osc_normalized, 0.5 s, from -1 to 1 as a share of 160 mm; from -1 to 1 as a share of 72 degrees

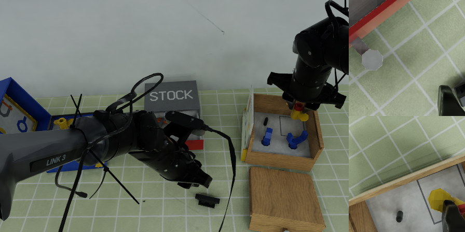R 468 -218 112, 28 -18 -94, -54 -84 0, 19. L 328 25 59, 17 -40 -90, -61 -76 22, 24. Camera 24 42 581, 67 2 -74, -1 -100 -4

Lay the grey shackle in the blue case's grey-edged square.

[0.000, 0.000, 0.000, 0.000, 0.000, 0.000, 0.70, 0.368, 0.264, 0.166, -0.030, -0.008, 0.419, 0.34]
